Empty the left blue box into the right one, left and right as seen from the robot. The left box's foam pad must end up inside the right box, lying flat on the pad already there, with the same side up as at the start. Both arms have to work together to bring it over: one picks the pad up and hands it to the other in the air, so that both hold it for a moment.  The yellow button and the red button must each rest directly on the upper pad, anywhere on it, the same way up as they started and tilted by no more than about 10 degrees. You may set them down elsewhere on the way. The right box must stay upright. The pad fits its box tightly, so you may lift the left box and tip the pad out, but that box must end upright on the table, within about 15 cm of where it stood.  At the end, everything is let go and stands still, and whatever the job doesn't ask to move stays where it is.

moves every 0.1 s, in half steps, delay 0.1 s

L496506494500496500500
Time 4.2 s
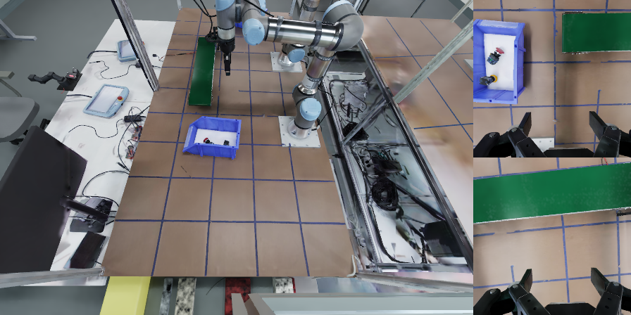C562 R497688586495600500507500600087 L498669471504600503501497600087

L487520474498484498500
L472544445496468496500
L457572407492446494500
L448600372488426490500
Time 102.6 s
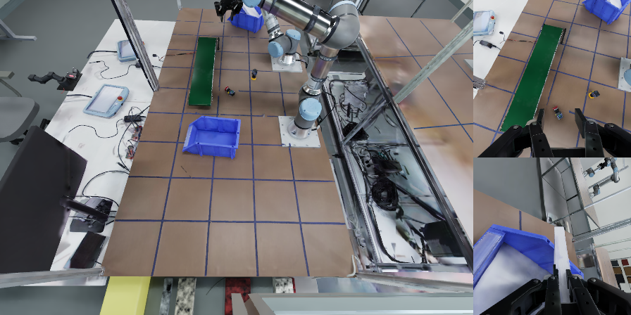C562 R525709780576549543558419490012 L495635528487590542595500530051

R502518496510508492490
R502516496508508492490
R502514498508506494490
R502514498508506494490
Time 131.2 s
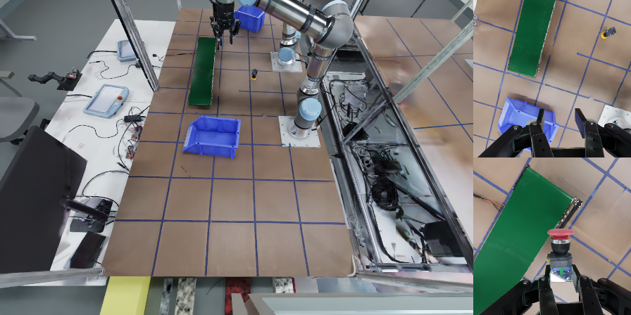C562 R478705646501600500583499555033 L495644490500600500595500530050

R558434682500520500490
R589416721500526502490
R620404744500530502490
R604420699500524502490
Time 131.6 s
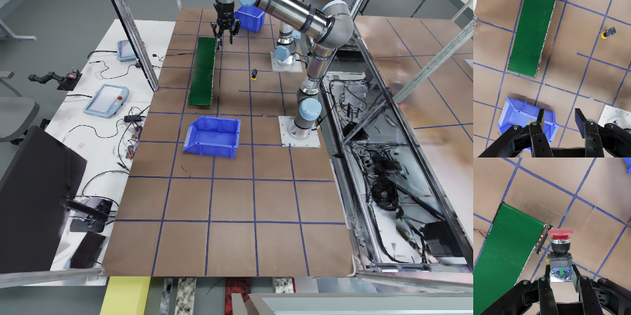C562 R486696671501600500589499546033 L495644490500600500595500530050

R629412710500528500490
R646410701500528500490
R621428656500522500490
R633426652500524500490
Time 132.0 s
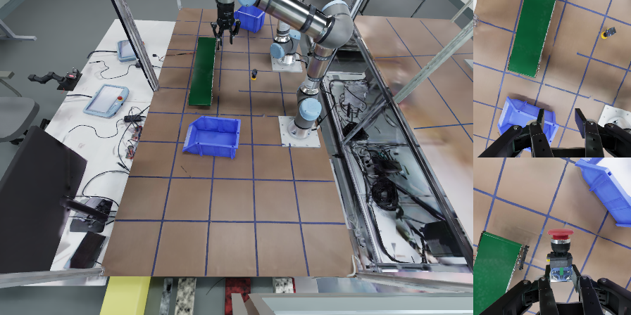C562 R500685697501600499593499536033 L495644490500600500595500530050

R636430638500522500490
R636432626500522500490
R623440606500518502490
R597452579500514502490
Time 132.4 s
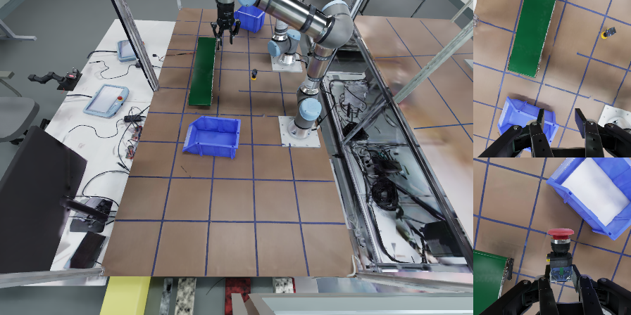C562 R516677714501600499596499527033 L495644490500600500595500530050

R566468550502510502490
R539480529
R520490513
R510494506
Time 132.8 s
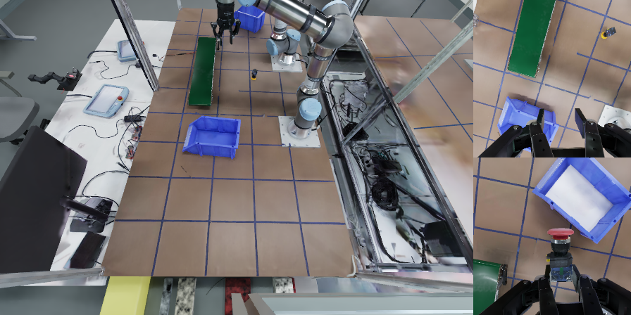C562 R525672722500600500598500522033 L495644490500600500595500530050

R506496504
R504498502
hold
hold
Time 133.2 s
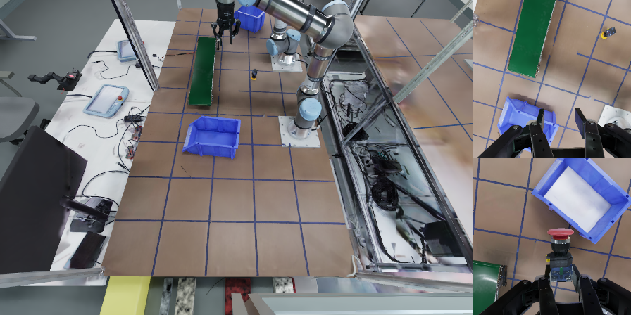C562 R526672722500600500598500521033 L495644490500600500595500530050

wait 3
R500518514
R508560552498504500490
R523622601498510500490
R545692651498518500490
R542668631500516500490
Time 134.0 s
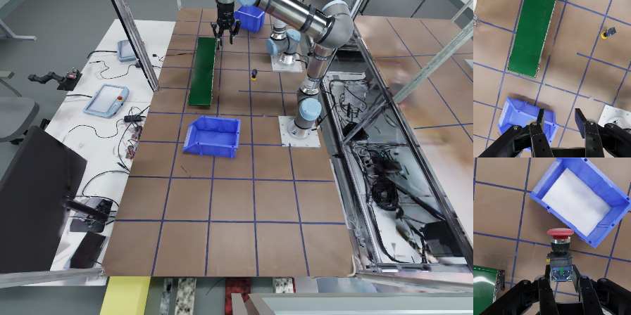C562 R527678728500600500598500520033 L495644490500600500595500530050

R565708648500520500490
R587734647500522500490
R574692616500518500490
R590706611500518500490
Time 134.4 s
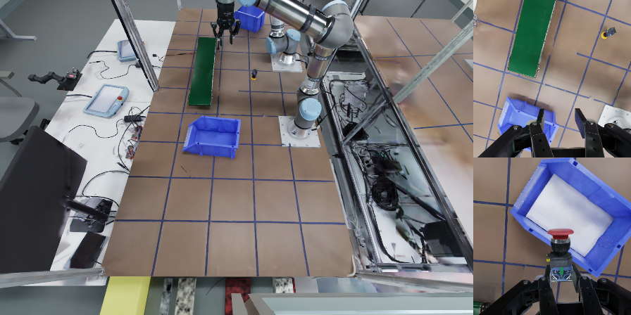C562 R534702746500600500599500512033 L495644490500600500595500530050

R589694591500518500490
R580666571500514500490
R560620548498510500490
R537576529498506500490
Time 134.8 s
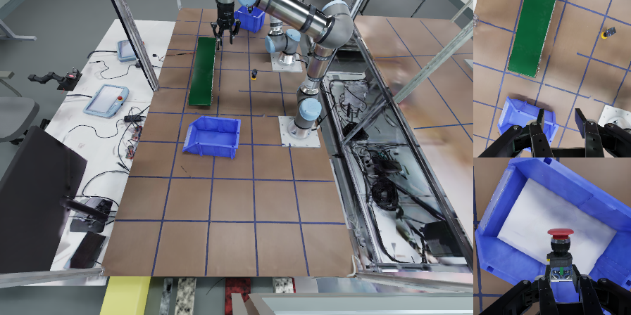C562 R545724757500600501600500505033 L495644490500600500595500530050

R520542513
R508522506
R504512502
R500508500
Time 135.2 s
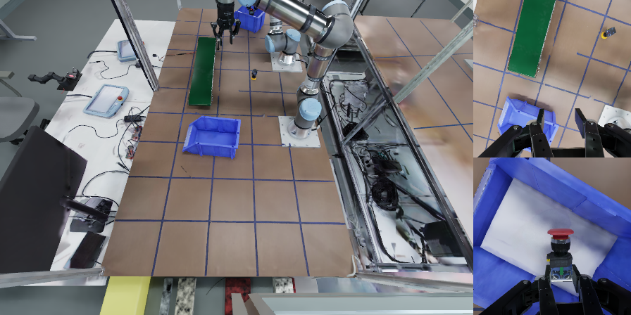C562 R548731760500600500600500503033 L495644490500600500595500530050

R500504500
hold
hold
hold
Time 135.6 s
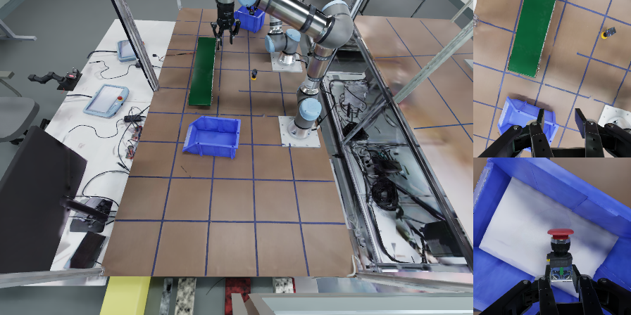C562 R548732760500600500600500503033 L495644490500600500595500530050

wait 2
R500510500
R500522500
R500534500
R500540500
R500546500
R500548500
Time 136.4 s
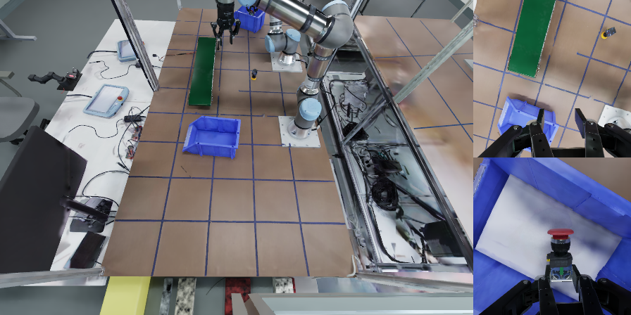C562 R548735760500600500600500503033 L495644490500600500595500530050

R500550500
R500548500
R500536500500500500520
R500524498500500500520
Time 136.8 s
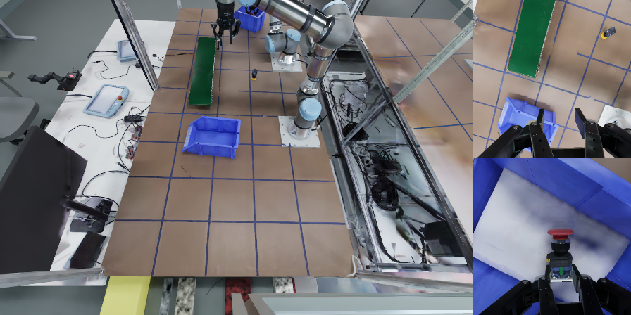C562 R548740760500600500600500503033 L495644490500600500595500530050

R500514498500500500520
R500508498500500500520
R500504498500500500519
hold
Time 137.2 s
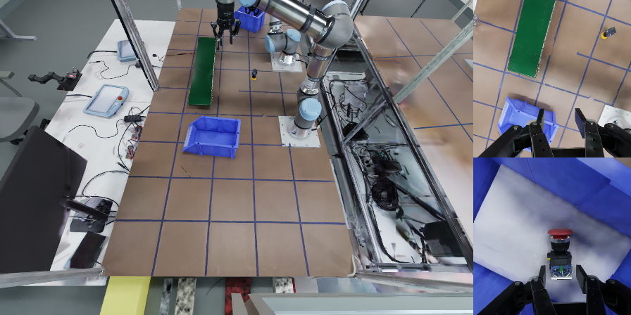C562 R548742760500600500600500503051 L495644490500600500595500530050

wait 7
R500488502
R500476502
R500464502
R498452502
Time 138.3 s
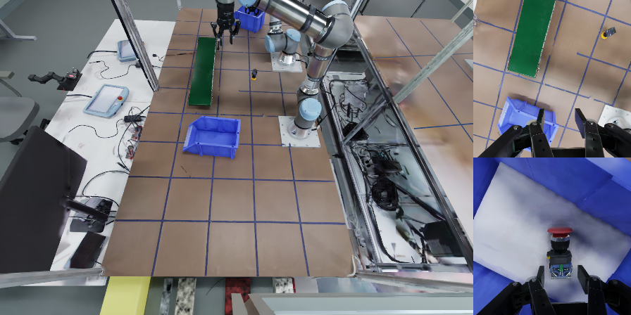C562 R548742760500600499600500503053 L495644490500600500595500530050

R498448502
R500446502
R500444502
R500444502
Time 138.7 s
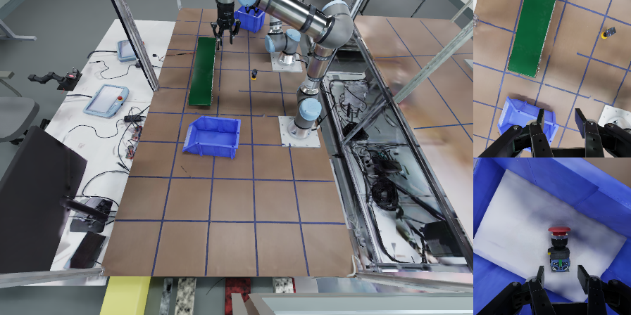C562 R548737760500600499600500503053 L495644490500600500595500530050

R500444502
R500454502
R500454504
R500454504
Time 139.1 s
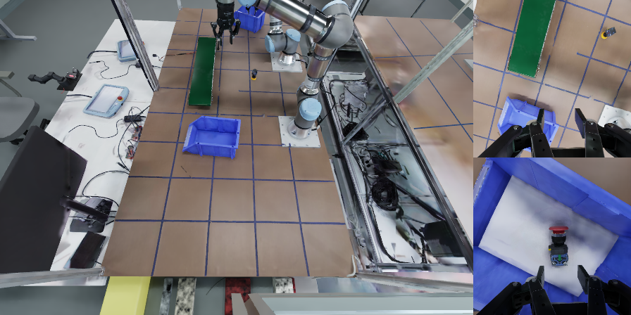C562 R548731760500600499600500503053 L495644490500600500595500530050

R500450504
R500448502
R500446502
R500444502
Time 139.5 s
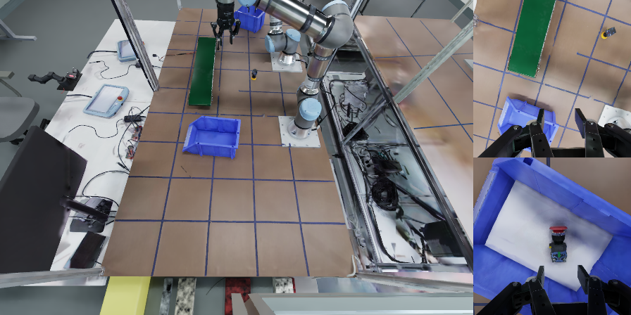C562 R548727760500600499600500503053 L495644490500600500595500530050

R500456502
R500454502
R500454502
R500452502
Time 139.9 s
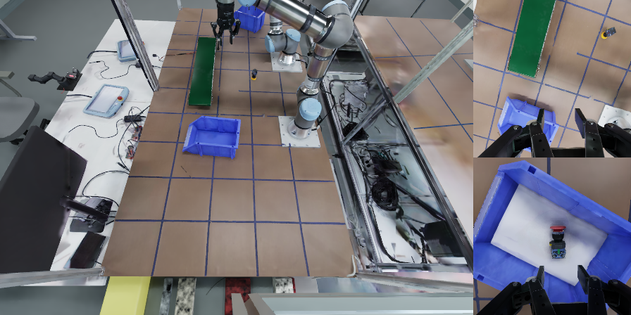C562 R548721760500600499600500503053 L495644490500600500595500530050

R502460502
R502470502
R502480502
R502486502
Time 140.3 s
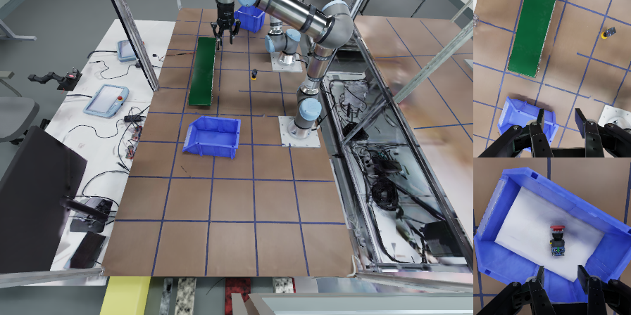C562 R548717760500600499600500503053 L495644490500600500595500530050

R500490502
R500492502
R500496502
hold
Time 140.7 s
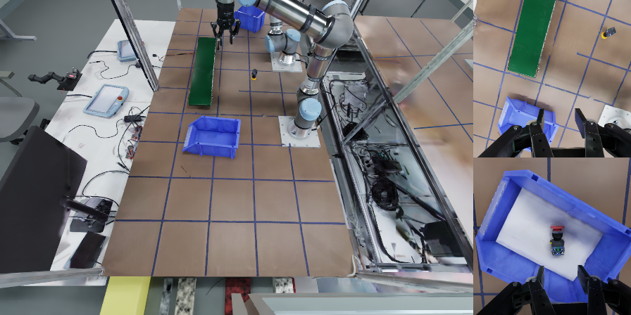C562 R548716760500600499600500503053 L495644490500600500595500530050

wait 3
R492502494
R469502473500498500500
R434502438500494500500
R395502393500488498500
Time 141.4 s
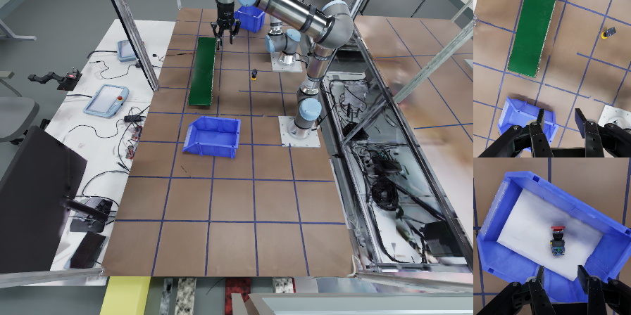C562 R547716759500600500600500503053 L495644490500600500595500530050

R357504342500484498500
R329506291500478498500
R362506324500482500500
R353506285500478500500
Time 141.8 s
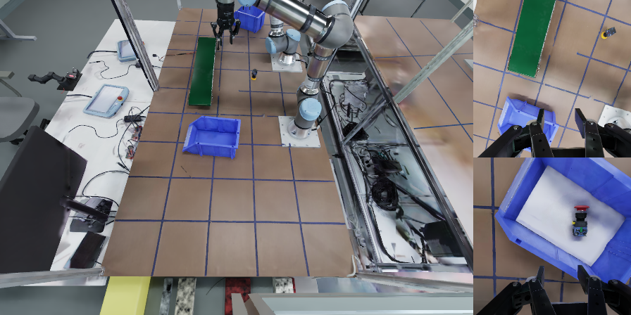C562 R531716743500600500600500509053 L495644490500600500595500530050

R352508243500476500500
R383508286500480500500
R384510236500476498500
R422508298500482498500
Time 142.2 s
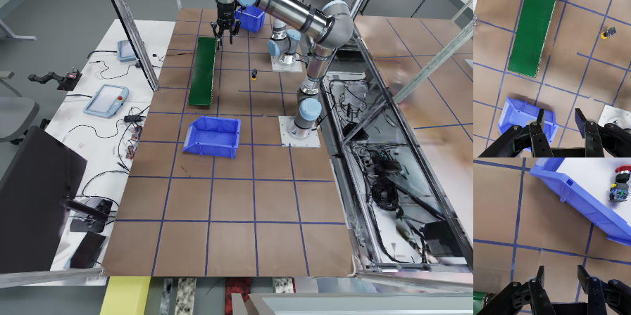C562 R514716717500600500598500518053 L495644490500600500595500530050

R422510244500478498500
R448510302500482500500
R452512241500478500500
R470512299500482500500
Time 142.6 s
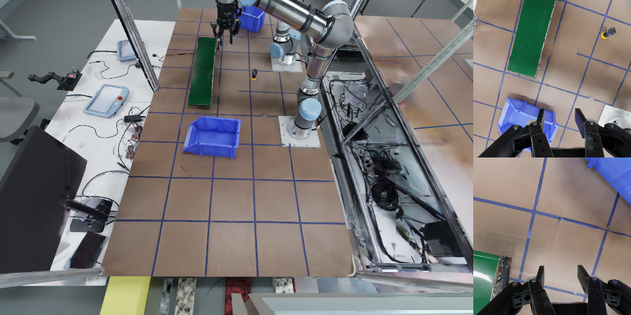C562 R504717689500600500596500526053 L495644490500600500595500530050

R482516238498476500500
R492512298500482498500
R510518242500476498500
R538522201500472498500
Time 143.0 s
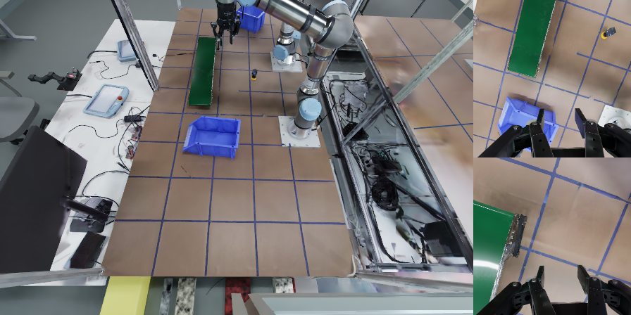C562 R501718662500600500594500535053 L495644490500600500595500530050

R540518253500476500500
R569524226500472500500
R560518302500480500500
R589522277500476500500
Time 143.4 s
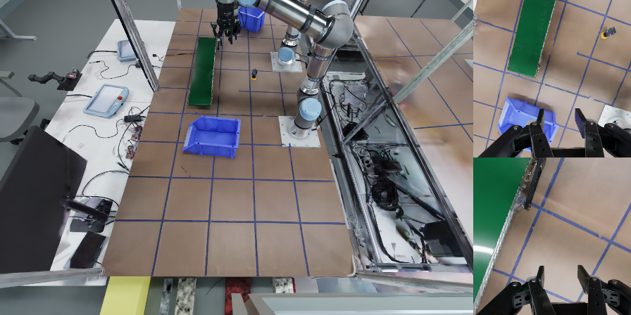C562 R505720630500600500589500545053 L495644490500600500595500530050

R617526266500474500500
R602522311500478500500
R626526306500476500500
R640530315500476500500
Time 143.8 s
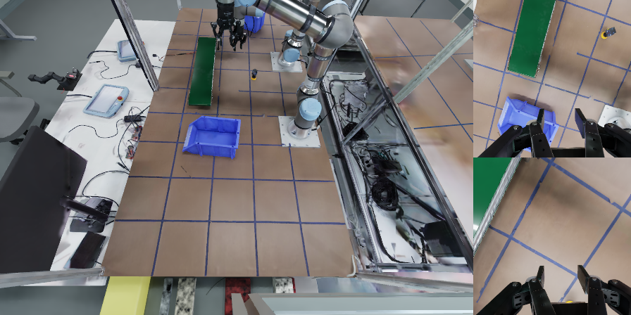C562 R516723604500600500585500553053 L495644490500600500595500530050

R656532321500474500500
R663532337500476500500
R654530363500478500500
R633526394500482500500
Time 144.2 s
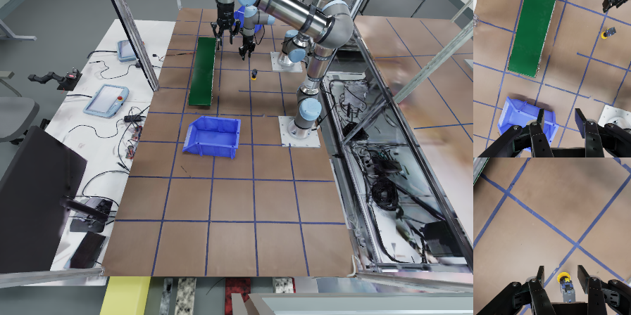C562 R533726582500600500579500562053 L495644490500600500595500530050

R600520427500486500500
R567514456500492500500
R539510477
R522506489
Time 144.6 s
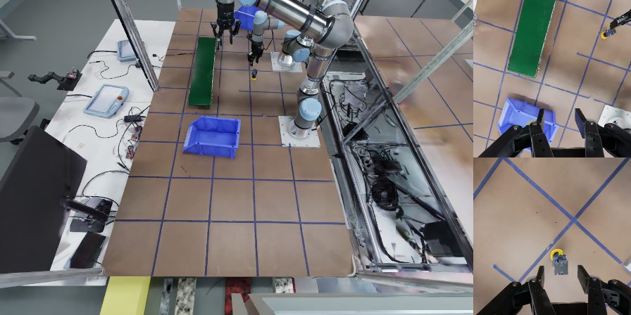C562 R546728572499600500575501566053 L495644490500600500595500530050

R512504496
R506504498
R504502498
hold
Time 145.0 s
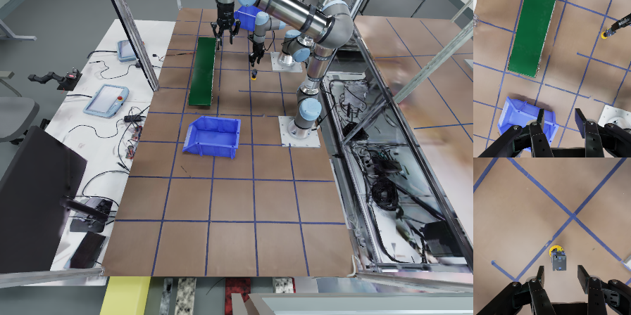C562 R547729571499600499574501567053 L495644490500600500595500530050

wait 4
R498516500
R498544498500502498500
R498556498
R498550498
R498534498
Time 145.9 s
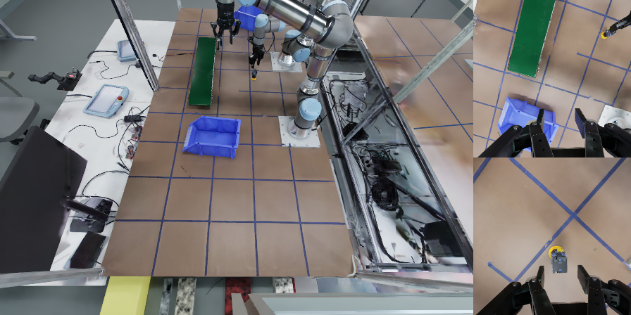C562 R547733570500600500575500567053 L495644490500600500595500530050

R498520500
R500510500
R500504500
hold
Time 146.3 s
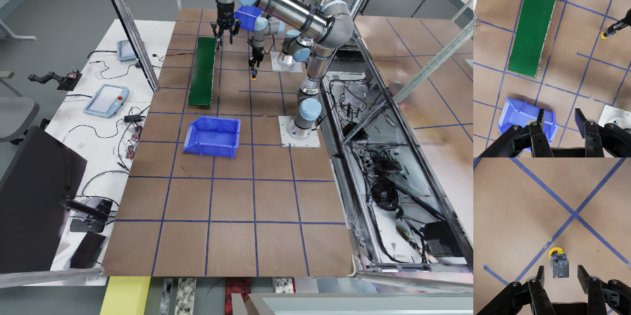C562 R547736570500600500575500566053 L495644490500600500595500530050

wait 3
R498502500
R500504500
R500506500
R500508500
R500510500
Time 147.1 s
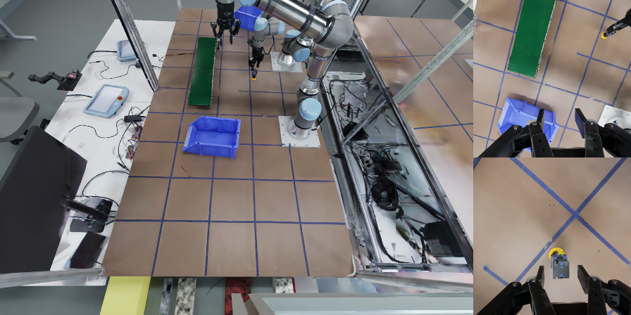C562 R547737570500600500575500566053 L495644490500600500595500530050

R500510500
R500510500
R500510500
R500510500
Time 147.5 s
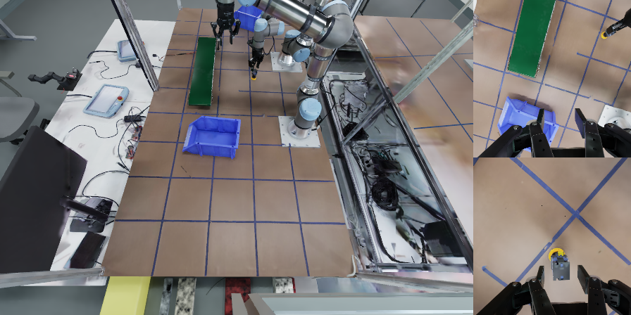C562 R547738570500600500575500566053 L495644490500600500595500530050

R500510500
R500512500
R500512500
R500514500
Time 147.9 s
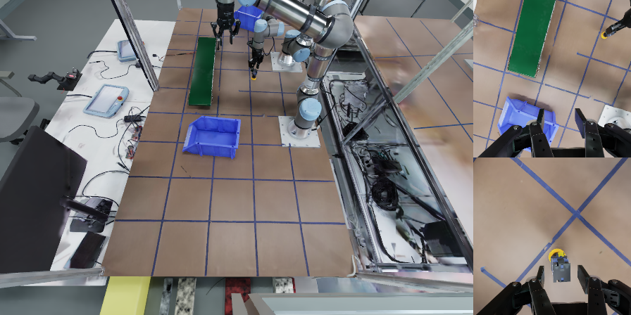C562 R547739570500600500575500566053 L495644490500600500595500530050

R500516500
R500518500
R500518500
R500518500
